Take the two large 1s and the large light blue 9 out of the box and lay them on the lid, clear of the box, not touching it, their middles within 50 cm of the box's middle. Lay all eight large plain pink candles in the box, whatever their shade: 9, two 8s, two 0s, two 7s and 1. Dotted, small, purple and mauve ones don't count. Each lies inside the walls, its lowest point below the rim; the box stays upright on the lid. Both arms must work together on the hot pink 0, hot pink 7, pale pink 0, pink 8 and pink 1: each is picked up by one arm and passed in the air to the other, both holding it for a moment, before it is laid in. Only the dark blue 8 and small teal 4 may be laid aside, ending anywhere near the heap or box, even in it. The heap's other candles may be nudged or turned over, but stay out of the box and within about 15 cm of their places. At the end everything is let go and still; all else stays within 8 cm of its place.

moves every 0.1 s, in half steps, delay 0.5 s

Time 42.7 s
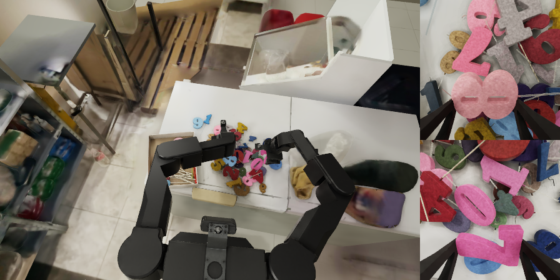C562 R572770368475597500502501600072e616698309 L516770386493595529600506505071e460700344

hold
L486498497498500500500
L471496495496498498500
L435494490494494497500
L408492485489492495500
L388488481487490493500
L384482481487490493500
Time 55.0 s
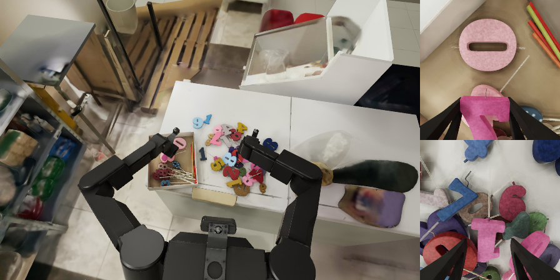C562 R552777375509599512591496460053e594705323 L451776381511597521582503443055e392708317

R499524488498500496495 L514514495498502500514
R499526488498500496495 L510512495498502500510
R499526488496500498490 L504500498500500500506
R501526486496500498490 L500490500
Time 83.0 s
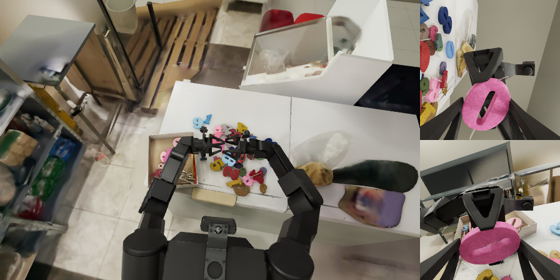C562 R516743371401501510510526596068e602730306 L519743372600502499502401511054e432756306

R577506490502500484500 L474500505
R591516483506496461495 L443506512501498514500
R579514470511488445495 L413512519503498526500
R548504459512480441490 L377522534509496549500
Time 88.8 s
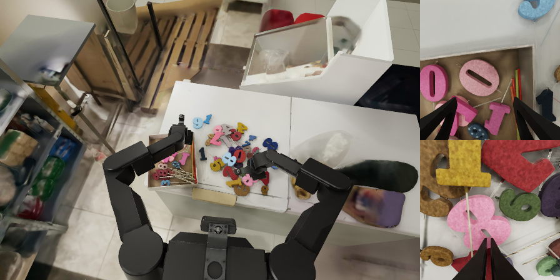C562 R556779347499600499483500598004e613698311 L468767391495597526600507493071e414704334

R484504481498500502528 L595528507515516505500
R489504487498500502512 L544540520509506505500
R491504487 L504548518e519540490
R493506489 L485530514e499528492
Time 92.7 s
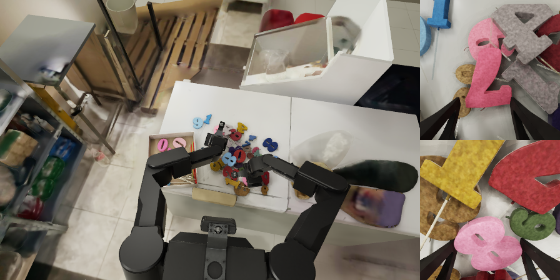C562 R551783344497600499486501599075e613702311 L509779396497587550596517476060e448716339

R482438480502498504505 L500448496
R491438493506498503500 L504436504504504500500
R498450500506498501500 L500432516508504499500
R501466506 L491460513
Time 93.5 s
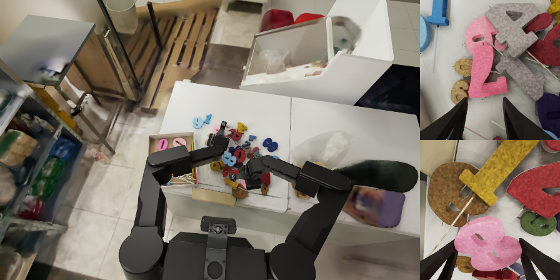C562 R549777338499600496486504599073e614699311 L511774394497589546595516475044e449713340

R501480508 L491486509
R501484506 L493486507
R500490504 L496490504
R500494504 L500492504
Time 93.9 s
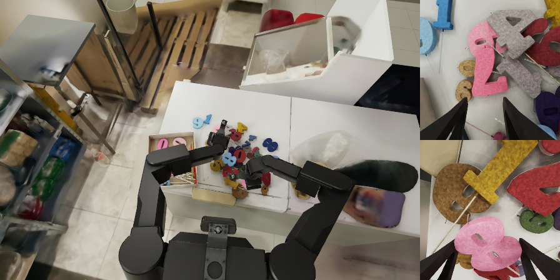C562 R549775338499600496485504599073e614698311 L511772394496588547595518474044e448712341

R500496502 L500492504
L498496504
L498496504
L498496502
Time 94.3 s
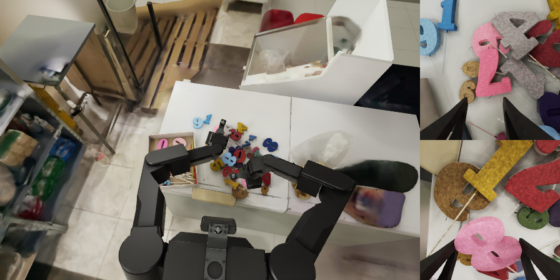C562 R549774339498600498485502599073e614697311 L509771394496588547595518475044e447712341

L498496502
hold
hold
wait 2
L504498496496496496530
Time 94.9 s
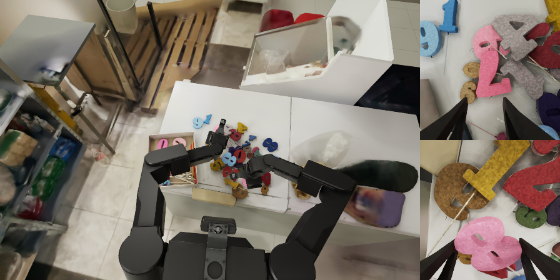C562 R549773339498600498485502599073e615697310 L509770395497588548595518475044e447712341

L507498491493490495530
L513498485485480489519
L522506476479476486500
L521514490487484489500
L526530495491494495500
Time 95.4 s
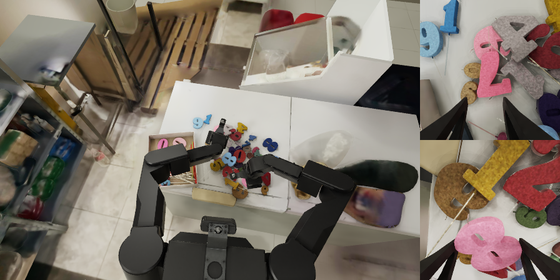C562 R549773339498600498485502599073e615697310 L509770395496588548595517475050e447712341

L519532492494498499500
L511526489494500501500
L513514489
L513512491
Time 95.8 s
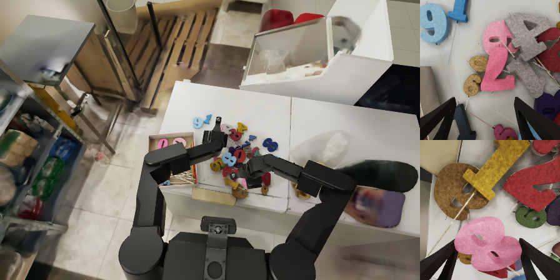C562 R549773339498600498485502599073e615697310 L507769394496591540599510488074e447712341

L513510491
L513510491
L513510491
L509508493
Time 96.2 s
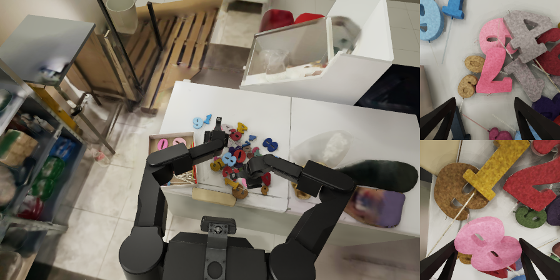C562 R549773339498600498485502599073e615697310 L508771394496592539599509489074e449713340

L504506496
hold
hold
hold
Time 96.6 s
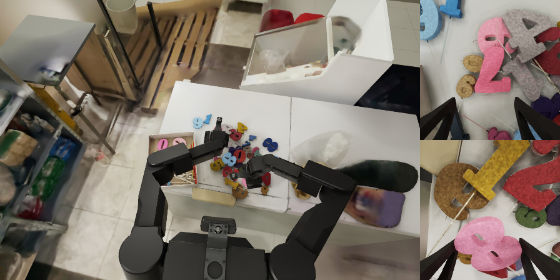C562 R549773339498600498485502599073e615697310 L509771394496592538599508489074e449713340

L502510502
L504518504
L505534506
L507540509
L501534510
L499524510
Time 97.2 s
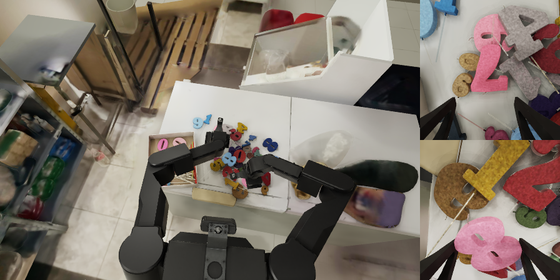C562 R549773339498600498485502599073e615697310 L510772393497593537599508489074e450714340

L497514510
L499512508
L502506504
L500506500
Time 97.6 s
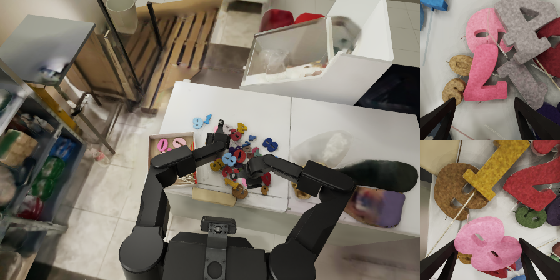C562 R549773339498600498485502599073e615697310 L511779394496593537599509488074e453717339

L500506498
L500506498
L500506498498500498495
L500506498498500498495
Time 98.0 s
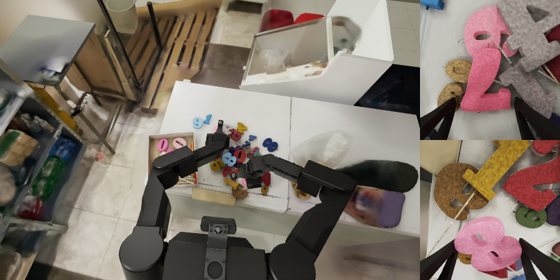C562 R549773339498600498485502599073e615697310 L511781396496593538599509488074e454718339

L500506496498500500490
L500506496500500500490
L500506496500500500490
L500506496498500500490
L500496496498502500490
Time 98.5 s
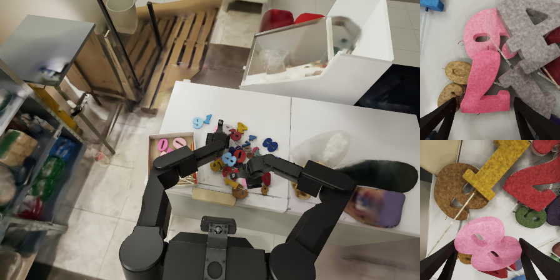C562 R549773339498600498485502599073e615697310 L511781396497593538599508488071e454718339

L496488496498500500490
L496462498500500500495
L496440502502500502495
L503432510506504501495
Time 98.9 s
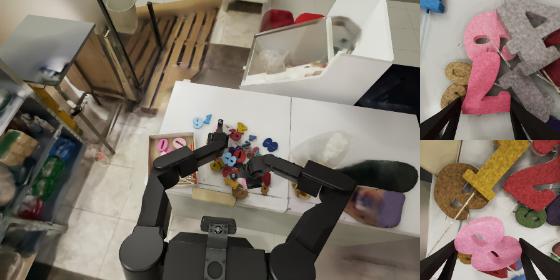C562 R549773339498600498485502599073e615697310 L511781397497592538599508489059e454719339

L498430520508504499505
L490454519508502499500
L483472516506500501500
L481480516
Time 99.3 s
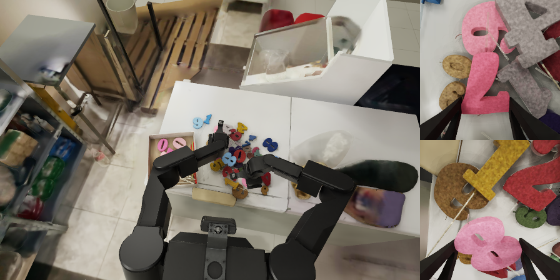C562 R549773339498600498485502599073e615697310 L512781394497594534599507489057e454718339

L485478515506498501500
L485478515506498501500
L487478515
L489480515
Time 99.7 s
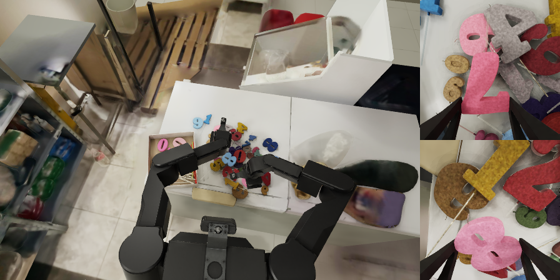C562 R549773339498600498485502599073e615697310 L514774394499594535599506487057e454714340

L493488509
L496496502
hold
hold
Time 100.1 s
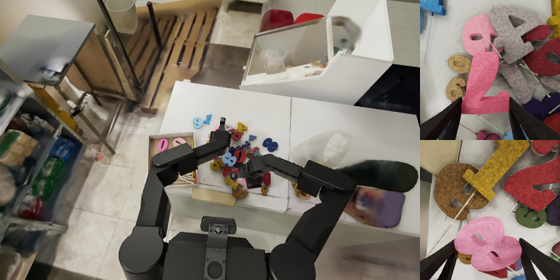C562 R549773339498600498485502599073e615697310 L514773394498594535599507488057e454714340

hold
L486498501500504500500
L474496501498510500500
L436492498496518502500
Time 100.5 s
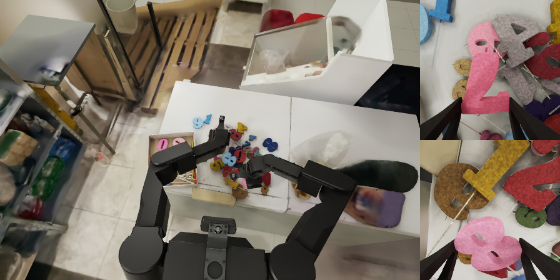C562 R549773339498600498485502599073e615697310 L513771395498593537599507488057e452713341

L409486495496526502500
L385482491494530501500
Re497484506 L380482488492534501500
Re497482506 L382480487492534501500
L384478489492534501500
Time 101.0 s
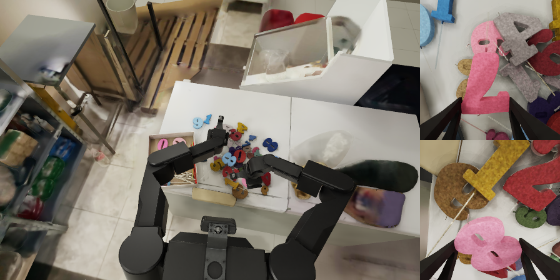C562 R549773339498600498485502599073e615697310 L509771395499593536598507482057e447712340

R498504496 L382478489494534501500
R496504496 L379480494494532501500e405474449
R496502498 L377482492492532503500e417476448
R498504496 L379480498494530501500
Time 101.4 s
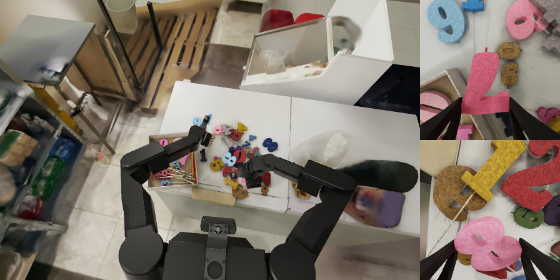C562 R549772339497600499486501599073e615696311 L487768394506595531591508459057e423707336

L369496501494526501500
L366502505494524501500
L398540510494512503500
L435576510496504502500
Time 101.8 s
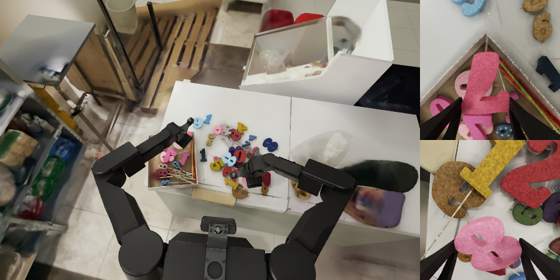C562 R549772340498600499486501599073e614695311 L465765390512597523575507434057e403700328

Re496488504 L472576501
Re496488504 L489568493494498503500e513538505
R500496504 L510542499e515532507
R496496504 L522530504
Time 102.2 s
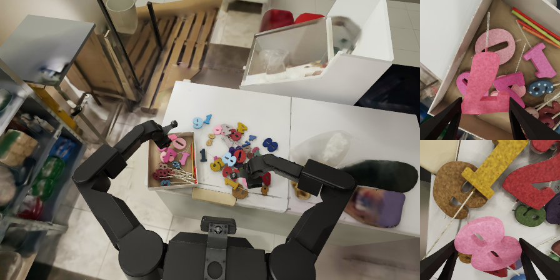C562 R549773339498600498486502599073e614695311 L443764389516597516557504418057e392696320

R496498502 L521516506
L517510506
L517508504
L517506504
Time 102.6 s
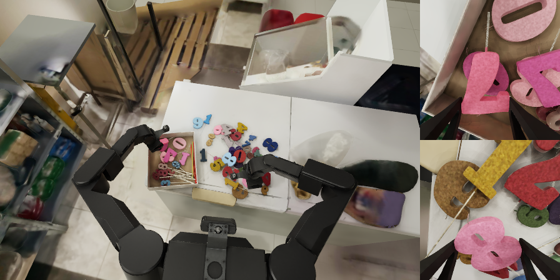C562 R550773339498600498486502599073e614694311 L433776388513598515556505417057e392699319

L518506504500500496514
L518504504500500496510
R497496506501500508500 L514494501498502498507
R491492511503498514500 L506484499
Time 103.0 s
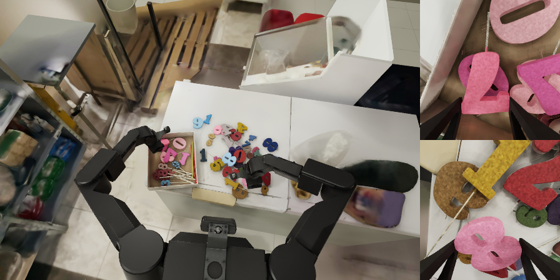C562 R549773339498600498486502599073e614693312 L433778389514598514556504417057e392701319

R489480527509498527500 L506452501500498496500
R482472538512498541500 L512424501499498492500
R487466548513500551500 L546406498493496473525
R489472549511502555500 L567408487484490455525
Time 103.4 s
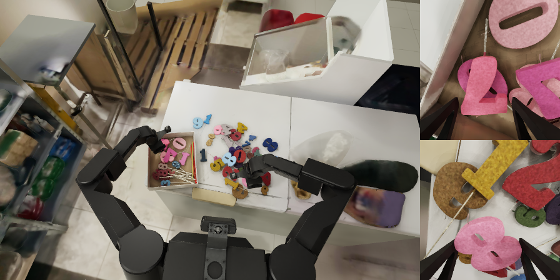C562 R548773339497600498485502599073e614693311 L435778389515598514556504417067e393701320

R487472552511502555500 L572436481479486450515
R487470554514500557500 L580456478479486448500
R485468556512500557500 L588472471475488446500
R489472555509502555500 L589482465472488444500e507552491
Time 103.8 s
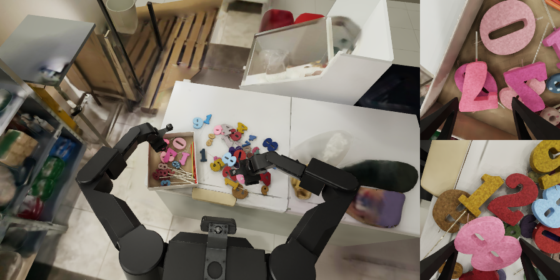C562 R540766343471596503479490597073e616694309 L440770388521597510556496418072e393700320

R488472557511502555500e497556486 L599478468474490444500e514560495
R481472554512500557500e485560495 L609472467474492440500
R469472553510498559500 L608470469474492442500
R469474555510498557500 L604470470474490444500
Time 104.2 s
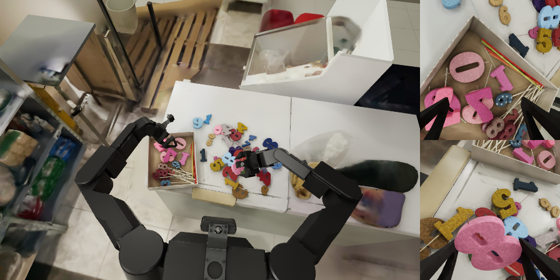C562 R532758352433573509481472594073e620700304 L456757385555584500557463427091e393701319

R469478555509500551500 L603470466474490442500e532588483
R467488549508500545500 L605470462474492442500e544606474
R471502535503502526500 L605468466476492444500
R476514522497504508500 L602470470479494452500
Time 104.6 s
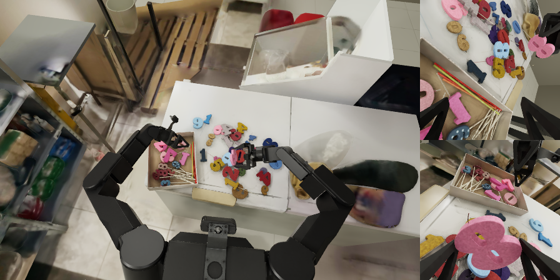C562 R527749361408537510492457590073e619709303 L474753380584554493541429443091e395712318

R495512511 L572476481489496471500e551570483
R507510507 L549484487497500488500e542558482
R511512507 L522486494499500492500
R511512507 L506486497
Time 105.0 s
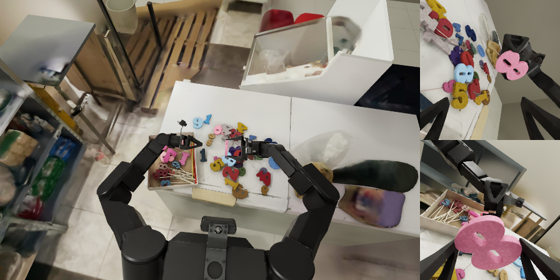C562 R518741369400501507505449586073e611716307 L494748375598517496514409460091e402727315

R511512507 L500490498
R509512505 L500492498
R508510503 L500492498
R506506501 L500492498
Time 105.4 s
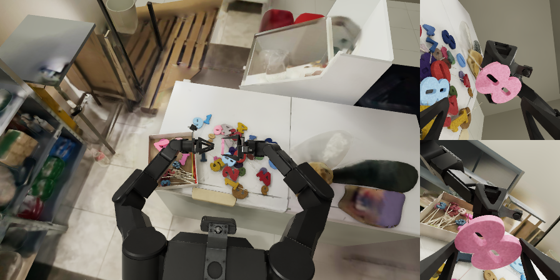C562 R515741370400499507506449586073e608718309 L507746373600500499499405468091e411740313

R504502504 L500492498
R504500502 L500494498
hold
hold
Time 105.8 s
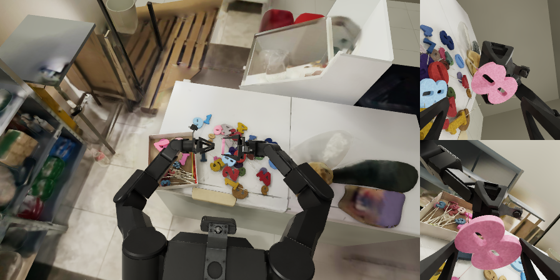C562 R515742370400499508507450586073e608718309 L507745373600499499499405468091e411740312

hold
hold
L508498499
L518496498502498500500
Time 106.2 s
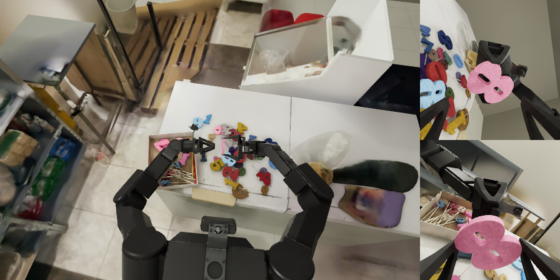C562 R516743371400499508508450587073e608719309 L507745372600499498498405467091e411740312

L536492495504494502500e525526491
L555488489502494502500e537534492
L559478482501498492500
L545490484
L528502495
L524506498
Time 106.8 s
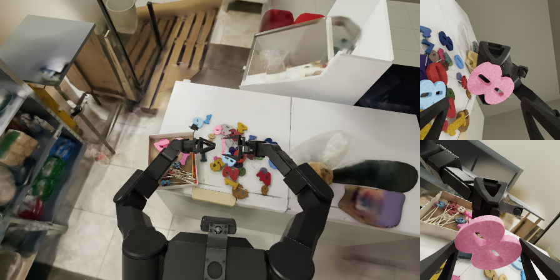C562 R516742371400499508508450586073e608719309 L508745373600501500501406466091e412741312

L520504496e522516498
L514506497e518514496
L508500499
L506506499
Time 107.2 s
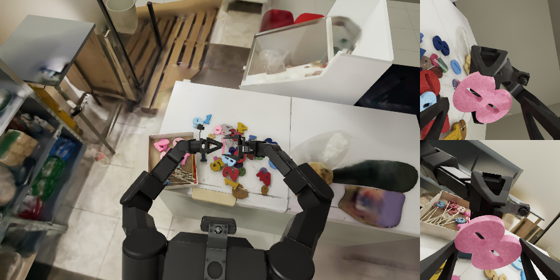C562 R516742371400499508508450587073e608719309 L516742372600499503500407464091e417745312

L506506499498500500495
L506506499498500500495
L506506497498500500490
L506504497498502500490
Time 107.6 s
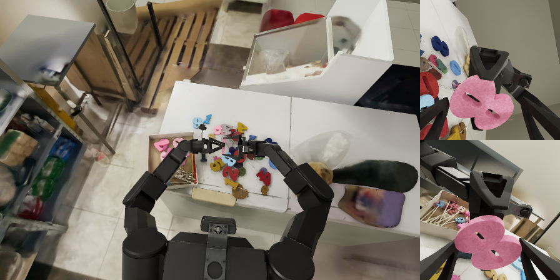C562 R516743371400499508508450587073e608718309 L518742372600500503501407464091e419746312

L504504498500502500490
L504500498500500500490
L504498498500500500490
L502500498500502500490
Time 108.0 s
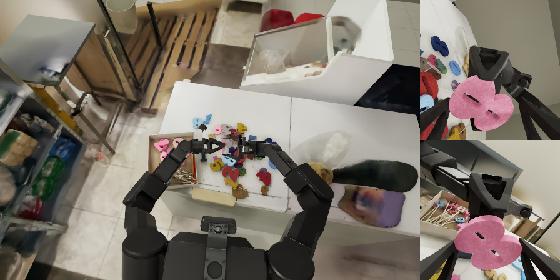C562 R516742371400499508508450587073e608718309 L519742371600500503500407464085e419746312

L502498498500502500495
L502498500500500500495
R500502500500500500514 L500498500500500500495
R500502500500500500514 L500496500500500498505
